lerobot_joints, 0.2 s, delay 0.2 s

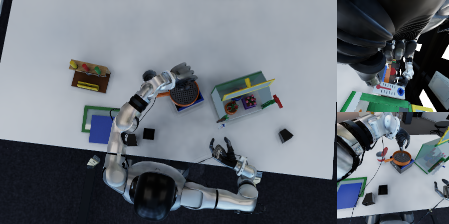R joints -11 -85 81 10 -85 80 -80, 219 -207 62, 95 29 7, 29 -96 3, 38, tips -13 -71 135, -14 -122 132, 0 -81 80, 14 -82 76, 29 -85 72. L joints -82 18 -58 57 4 -17 -39, 399 -44 120, -17 -22 -96, 77 -64 1, 29, tips -7 72 134, -10 113 132, -1 80 80, 14 84 74, 31 84 74. Camera 85 -33 1461, 14 3 -99, 20 -98 0
{"right_j1.pos": -10.9, "right_j2.pos": -85.4, "right_j3.pos": 81.0, "right_j4.pos": 9.7, "right_j5.pos": -85.0, "right_j6.pos": 79.8, "right_j7.pos": -79.7, "right_grip.pos": 41, "right_thumb_x.pos": -13.5, "right_thumb_y.pos": -71.3, "right_thumb_z.pos": 135.2, "right_index_x.pos": -13.7, "right_index_y.pos": -122.3, "right_index_z.pos": 132.4, "right_middle_x.pos": -0.1, "right_middle_y.pos": -80.9, "right_middle_z.pos": 80.2, "right_ring_x.pos": 14.2, "right_ring_y.pos": -82.1, "right_ring_z.pos": 75.8, "right_little_x.pos": 29.0, "right_little_y.pos": -84.7, "right_little_z.pos": 72.4, "left_j1.pos": -81.9, "left_j2.pos": 17.5, "left_j3.pos": -58.4, "left_j4.pos": 57.1, "left_j5.pos": 3.7, "left_j6.pos": -16.6, "left_j7.pos": -38.9, "left_grip.pos": 33, "left_thumb_x.pos": -6.9, "left_thumb_y.pos": 71.6, "left_thumb_z.pos": 134.0, "left_index_x.pos": -9.9, "left_index_y.pos": 113.4, "left_index_z.pos": 132.1, "left_middle_x.pos": -0.5, "left_middle_y.pos": 80.4, "left_middle_z.pos": 79.5, "left_ring_x.pos": 14.3, "left_ring_y.pos": 83.6, "left_ring_z.pos": 74.0, "left_little_x.pos": 30.7, "left_little_y.pos": 84.2, "left_little_z.pos": 74.4}

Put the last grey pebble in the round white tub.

{"right_j1.pos": -10.9, "right_j2.pos": -85.4, "right_j3.pos": 81.0, "right_j4.pos": 9.7, "right_j5.pos": -85.0, "right_j6.pos": 79.8, "right_j7.pos": -79.7, "right_grip.pos": 44, "right_thumb_x.pos": -13.4, "right_thumb_y.pos": -71.6, "right_thumb_z.pos": 135.1, "right_index_x.pos": -13.6, "right_index_y.pos": -122.3, "right_index_z.pos": 132.4, "right_middle_x.pos": -0.1, "right_middle_y.pos": -80.9, "right_middle_z.pos": 80.2, "right_ring_x.pos": 14.2, "right_ring_y.pos": -82.1, "right_ring_z.pos": 75.8, "right_little_x.pos": 29.0, "right_little_y.pos": -84.7, "right_little_z.pos": 72.4, "left_j1.pos": -77.7, "left_j2.pos": 15.8, "left_j3.pos": -60.3, "left_j4.pos": 56.7, "left_j5.pos": 6.2, "left_j6.pos": -16.6, "left_j7.pos": -33.9, "left_grip.pos": 39, "left_thumb_x.pos": -6.7, "left_thumb_y.pos": 72.1, "left_thumb_z.pos": 133.9, "left_index_x.pos": -9.8, "left_index_y.pos": 112.9, "left_index_z.pos": 131.9, "left_middle_x.pos": -0.5, "left_middle_y.pos": 80.4, "left_middle_z.pos": 79.5, "left_ring_x.pos": 14.3, "left_ring_y.pos": 83.6, "left_ring_z.pos": 74.1, "left_little_x.pos": 30.7, "left_little_y.pos": 84.2, "left_little_z.pos": 74.4}
